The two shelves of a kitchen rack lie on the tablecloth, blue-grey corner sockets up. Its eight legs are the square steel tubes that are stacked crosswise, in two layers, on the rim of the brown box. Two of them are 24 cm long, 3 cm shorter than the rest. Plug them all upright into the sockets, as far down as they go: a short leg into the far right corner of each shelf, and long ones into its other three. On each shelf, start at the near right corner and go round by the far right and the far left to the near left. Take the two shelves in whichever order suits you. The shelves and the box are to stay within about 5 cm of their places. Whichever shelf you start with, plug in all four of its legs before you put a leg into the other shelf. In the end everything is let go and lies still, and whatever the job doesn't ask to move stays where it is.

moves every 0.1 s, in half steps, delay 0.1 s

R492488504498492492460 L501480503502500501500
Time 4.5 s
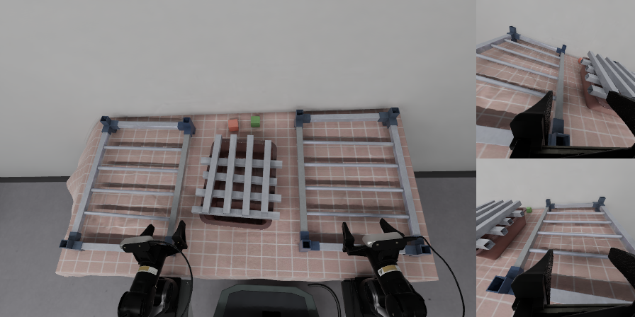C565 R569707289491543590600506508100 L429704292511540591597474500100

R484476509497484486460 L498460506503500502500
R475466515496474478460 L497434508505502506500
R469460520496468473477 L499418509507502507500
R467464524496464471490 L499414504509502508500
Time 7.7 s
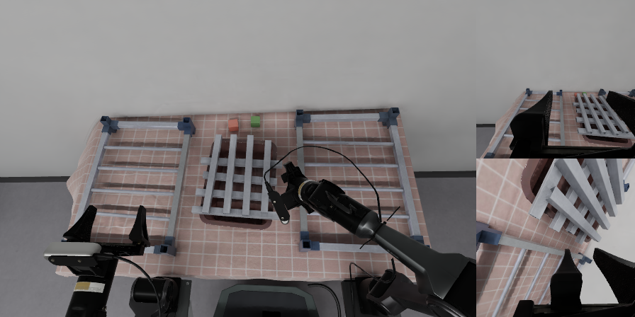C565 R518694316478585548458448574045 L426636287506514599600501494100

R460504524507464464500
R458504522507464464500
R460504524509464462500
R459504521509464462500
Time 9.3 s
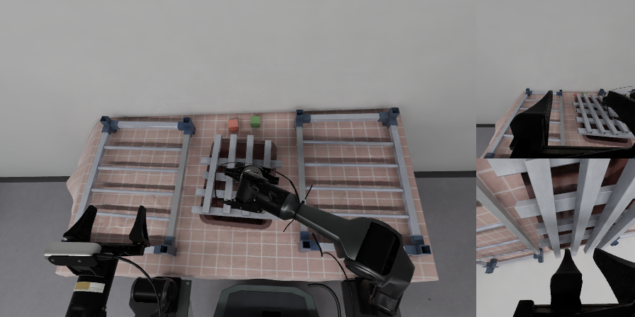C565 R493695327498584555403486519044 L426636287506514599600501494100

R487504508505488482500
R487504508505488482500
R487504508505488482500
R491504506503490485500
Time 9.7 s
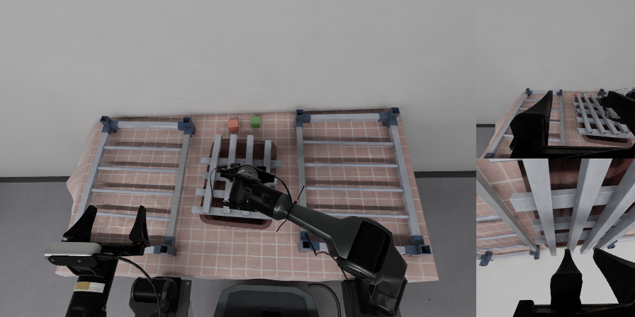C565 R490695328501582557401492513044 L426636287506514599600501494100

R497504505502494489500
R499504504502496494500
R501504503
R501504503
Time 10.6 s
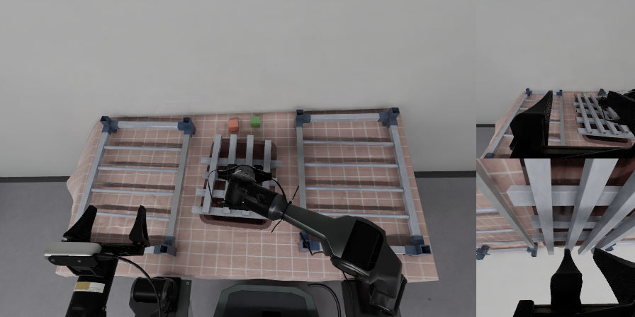C565 R489695329502581558400497508044 L426636287506514599600501494100

hold
R505526511498502499500 L501492491502506508460
R509552523497502498500 L504484483506512516460
R510568536 L505476472509518526460
R509574547 L502472465514520533478
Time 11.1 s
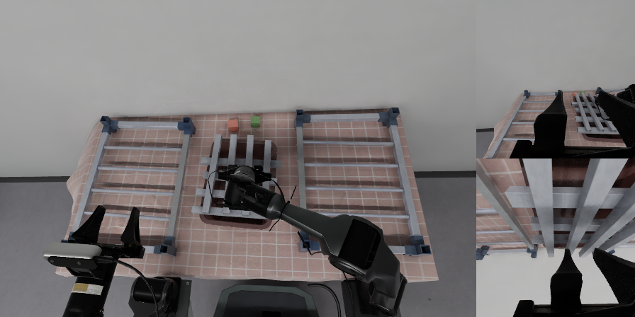C565 R490699330504582557400499508044 L427634286511513598599505488060

R505558542 L498470460517522536490
R504542534 L495470461517522536500
R504522519 L493470461518524534500
R504510512 L491470463516524533500
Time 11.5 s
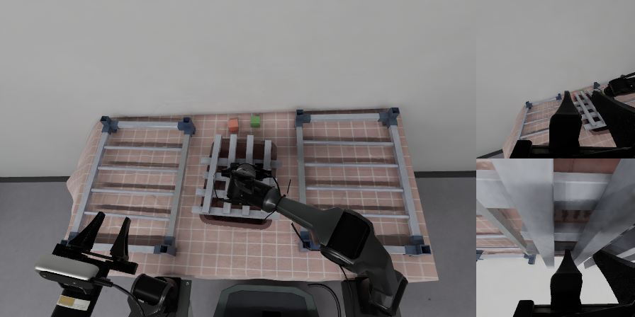C565 R490708336505582557400500508044 L428630280523509597594524475044

R504506508499502504460 L489472463516524533500
R504504505499502504460 L488474465516524533500
R504506505501502503471 L488476465518526531500
R504506505501502503481 L485476465518526531500
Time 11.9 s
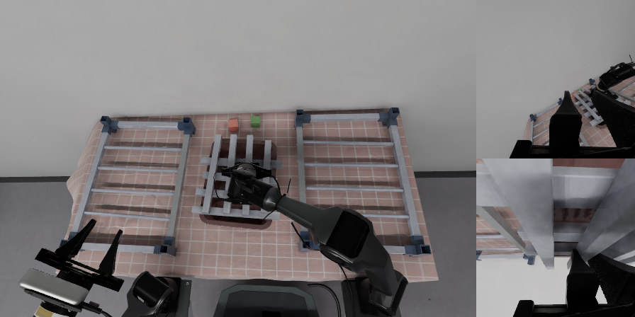C565 R490709336504582557400500508020 L428625275538506592582543463044

R502486489501502503481 L487486477513516521500
R502464475499502502481 L487494487508506510500
R502452465 L491500496
R500440461 L491498496
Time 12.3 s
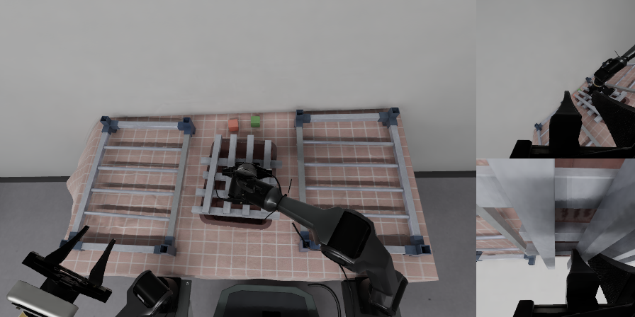C565 R491708336504582557400499509020 L427623272546506588573554458044

R495434458 L492498497
R492432458 L492498497
R489434456498500506490 L492500497
R488436453496500509490 L494500498
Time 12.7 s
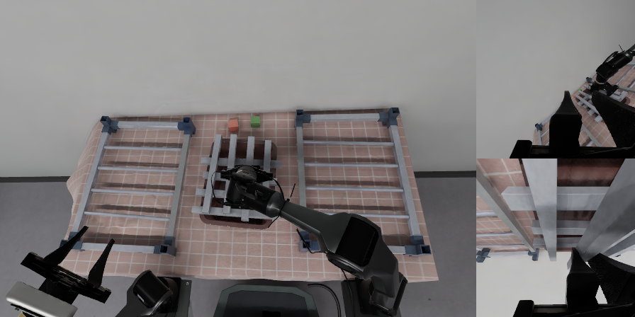C565 R491700330505583556400499510020 L427623271546505589573555459044

R475440447491504520490
R464442439486508532490
R452444439481512538490
R448444441479516541490
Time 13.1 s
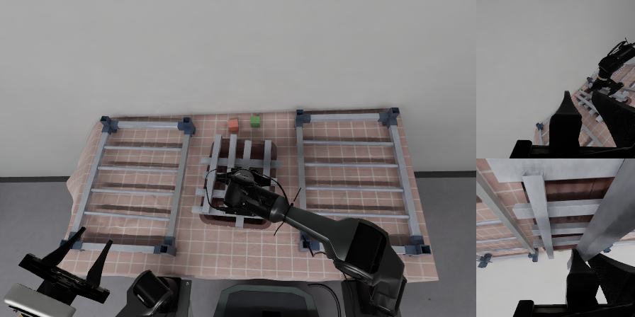C565 R487694323498586552401490513020 L426622271546505589573555460044

R448446445481520543490
R448446448481522543490
R444448450482524541490
R440450452480528540490
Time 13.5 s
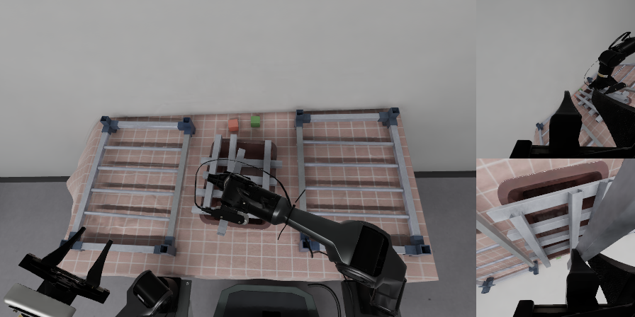C565 R479688316485589544408472526020 L426623271546505589573555460044

R435454453481530538490
R433466452481530535490
R430474450479530534490
R428476449479530534490
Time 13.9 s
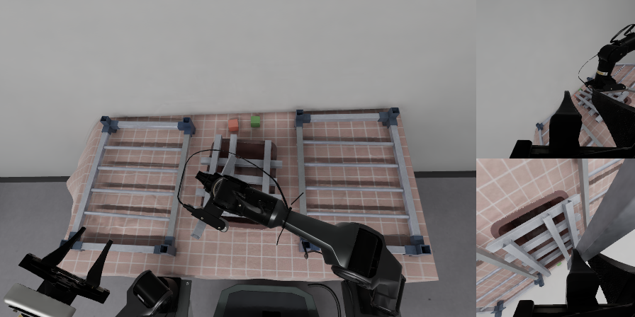C565 R469682311474588539421457544020 L426623271546505589573555460044

R427476443476530535490
R428476442476530535490
R429476437475528534490
R430478436475528534490
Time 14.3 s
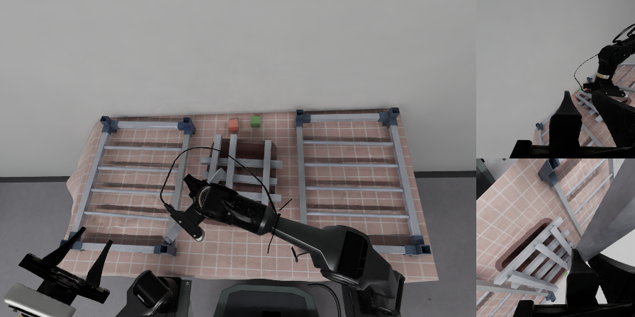C565 R458680304465587535439450561020 L426623271546505589573555460044

R434480436473528533490
R435482439473528533490
R434482443472526534490
R432480447473526537490
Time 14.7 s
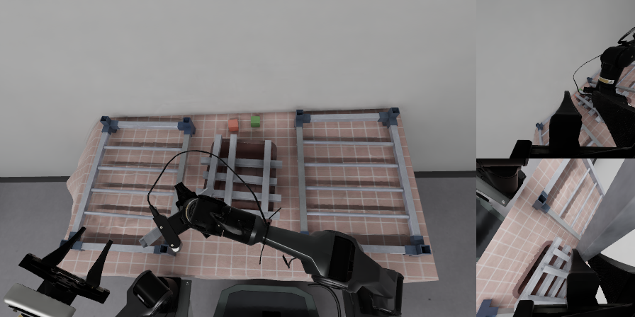C565 R449679296458586530458452577020 L426623271546505589573555460044

R433480450473526537490
R433478452471526539490
R434476455470524537490
R434472455471522539490
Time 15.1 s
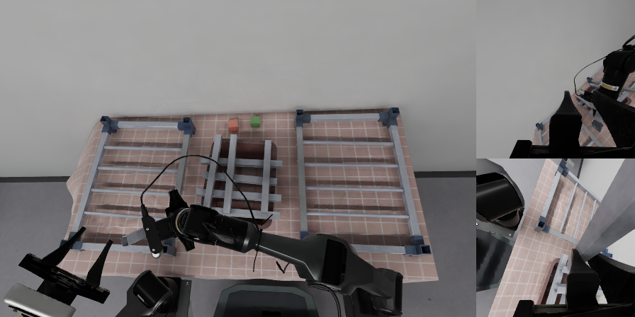C565 R440680289449582526479459589020 L426623271546505589573555460044

R434468455470522537490
R435468453470522537490
R437476455473518537490
R443486456476514532490
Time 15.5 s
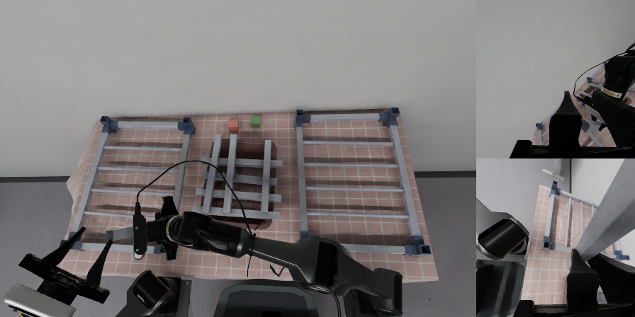C565 R431679285439576522498471596020 L426623271546505589573555460044

R451492462482510526490
R466502468489506517490
R476506474493502510490
R481506478497498508490
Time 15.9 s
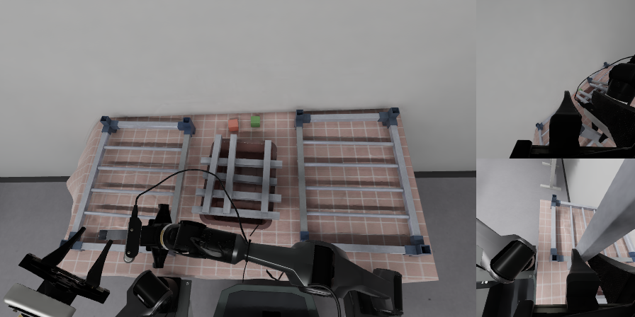C565 R425680281433571520508480598020 L426623271546505589573555460044

R485504483500498507490
R488496482500498507490
R488494482500498507490
R488492482500498507490
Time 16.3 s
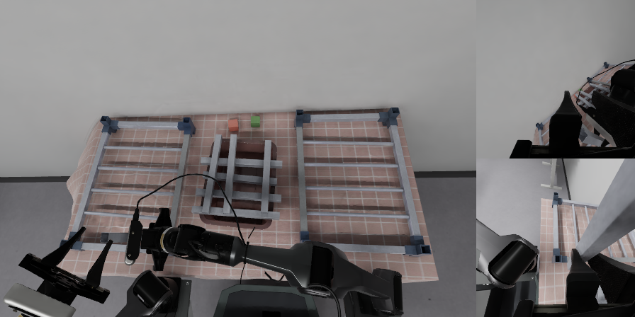C565 R424684279433572519508482598020 L426623271546505589573555460044

R488494485500498507490
R490490486501498506490
R490486486503498507490
R492482487503498507490
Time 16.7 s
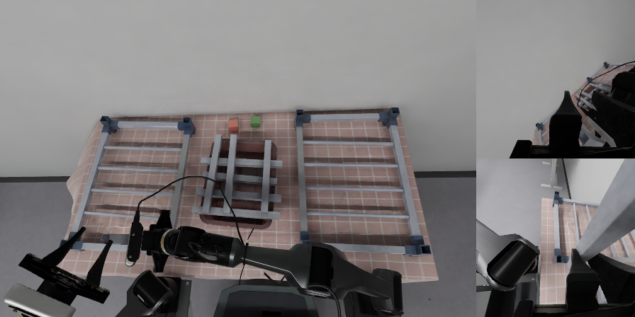C565 R423686279433572519508482598020 L426623271546505589573555460044

R492482487503496507490
R492478487501496506490
R491478489500496507490
R492478490500498507490
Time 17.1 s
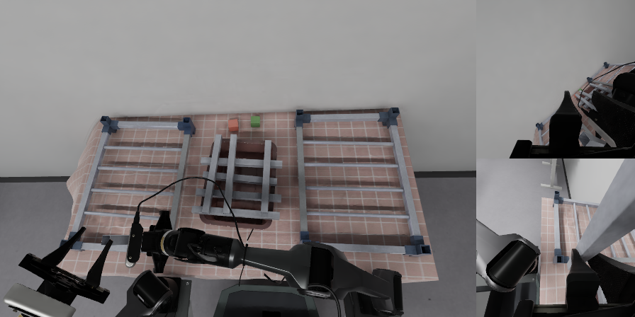C565 R423686278432571519508482598020 L426623271546505589573555460044

R496484492
R498486496
R499488497
R500490500
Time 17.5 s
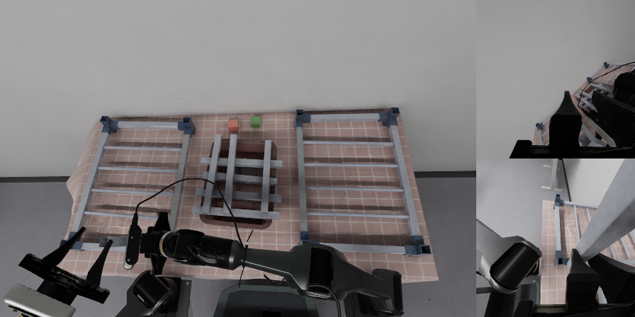C565 R422685277431570519508482598020 L426623271546505589573555460044

R500490500
R500492500
R500494500
hold
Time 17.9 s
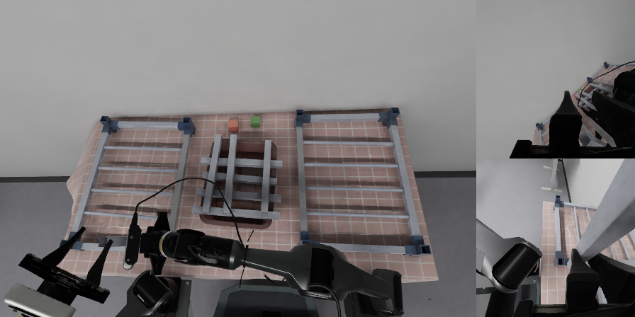C565 R422684277431570519508482598020 L426623271546505589573555460044

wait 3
R497508493
R493512488
R492518483503500499490
R491524482
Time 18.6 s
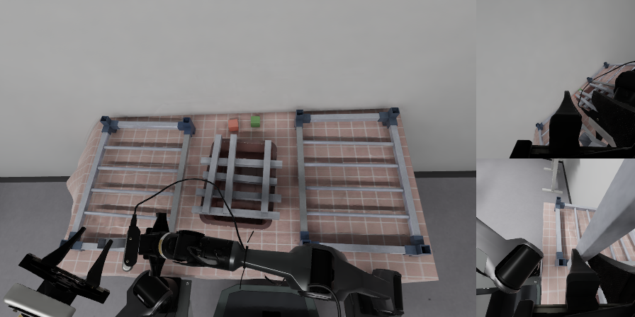C565 R421684276430569518508482598020 L426623271546505589573555460044

R490532486
R491536489
R493544496
R496552499
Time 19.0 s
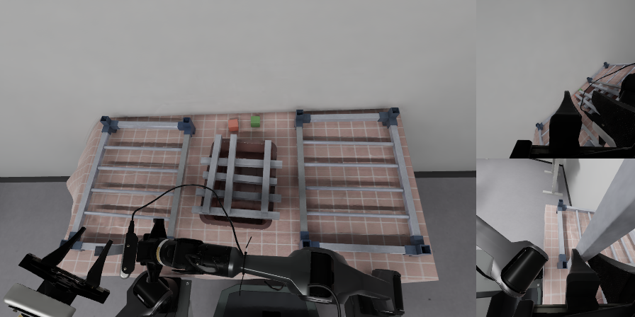C565 R420684273428567519508481598020 L426623271546505589573555460044

R496550502500502493490
R496544502
R493536496
R490528490
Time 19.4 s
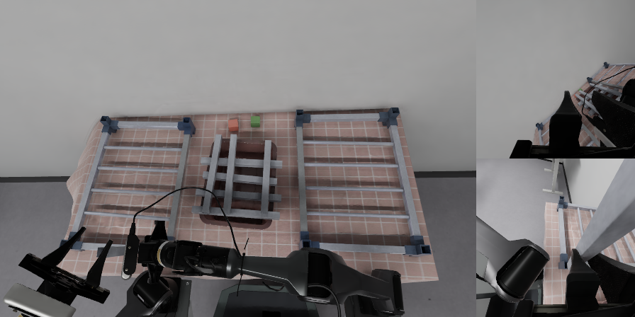C565 R419688273429568519508481598020 L426623271546505589573555460044

R485524487
R486522485
R487520487
R487518484
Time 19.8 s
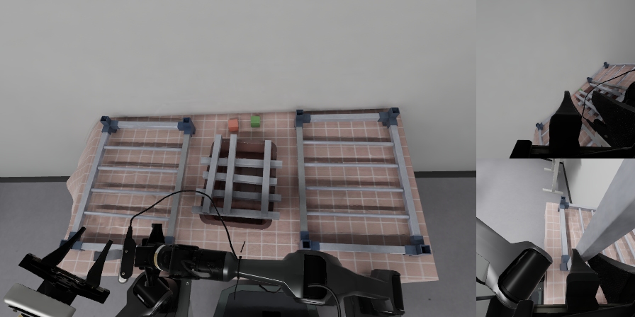C565 R417688271430568519508480598020 L426623271546505589573555460044

R487518484
R490516483
R492520487
R493524488
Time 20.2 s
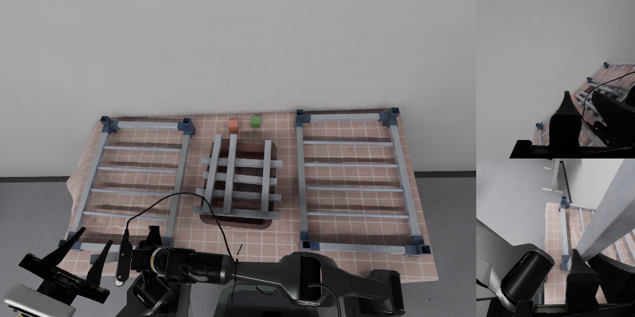C565 R416688270430569520508480598020 L426623271546505589573555460044

R499526494495500504490
R503526499491500506490
R507526504489500509490
R509526508486500510490
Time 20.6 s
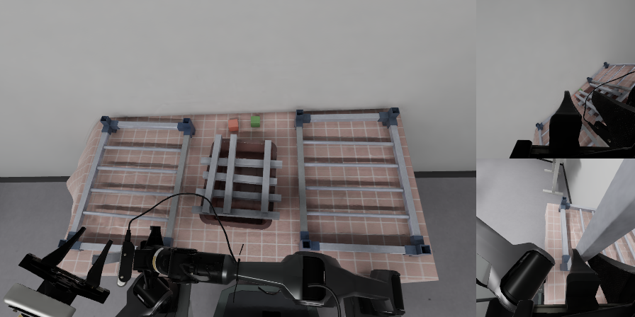C565 R417689270428567519508480598020 L426623271546505589573555460044

R513524513484500513490
R516520516484500513490
R514516515487500513490
R513516513489500509490
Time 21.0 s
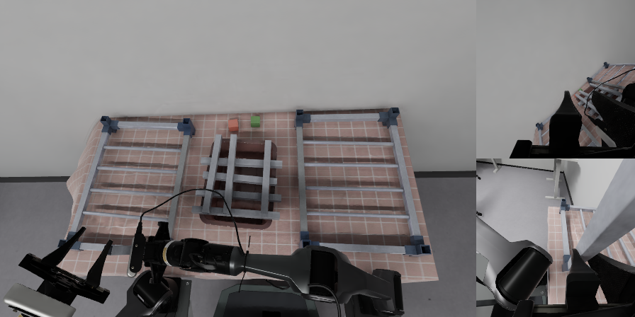C565 R419691272423563514509489599020 L426623271546505589573555460044

R513514513490500508490
R514514515490502508490
R512514511491502506490
R513514509492502504490
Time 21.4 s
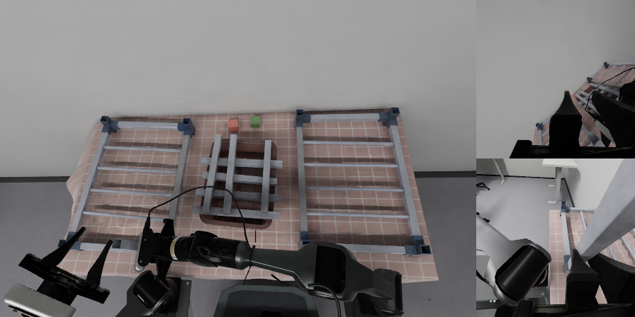C565 R420692274420559510509494599020 L426623271546505589573555460044

R514516512492500504490
R512516511493500503490
R509514508
R507512507
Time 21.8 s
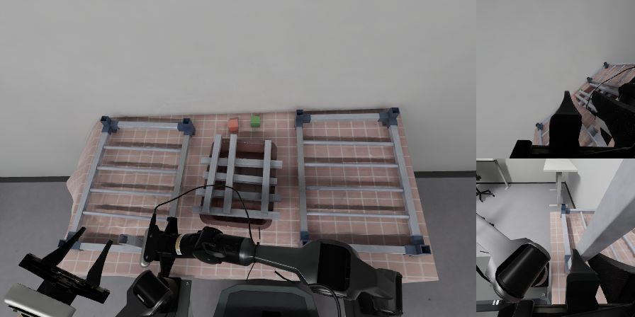C565 R421692274417556508508498600020 L426623271546505589573555460044

R507512504
R507512504
R507512504
R507510504
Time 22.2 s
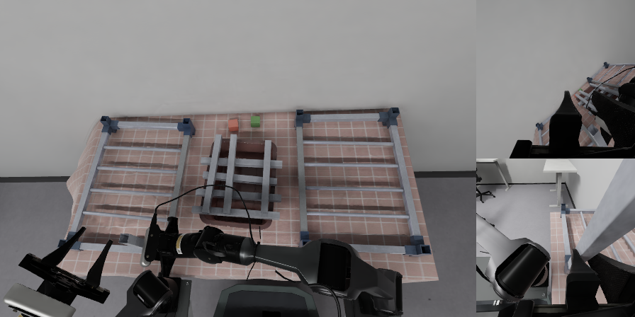C565 R422692274417556508509498600020 L426623271546505589573555460044

R505512503
R505510503
R505510503
R503510502
R503508502
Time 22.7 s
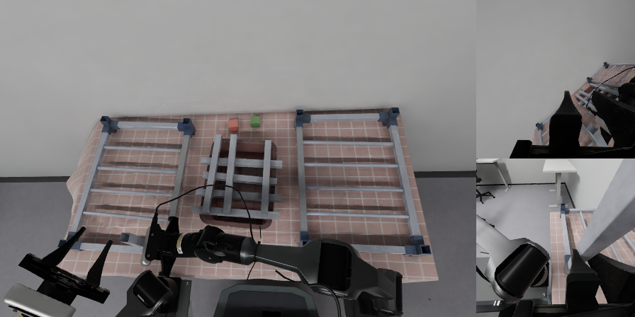C565 R422692275417556508509499600020 L426623271546505589573555460044

R502506501
R502506501
R502506501
R502506501
R500506500
R500504500
hold
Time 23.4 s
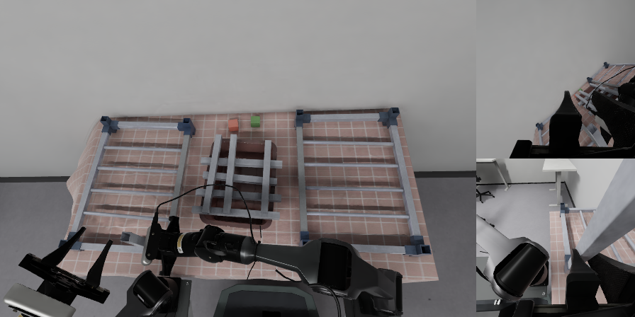C565 R422693275418556508509499600020 L426623271546505589573555460044

hold
R500508500
R498516499
R500522500
R499526502
R497522501499502502531
R496514499499502502531
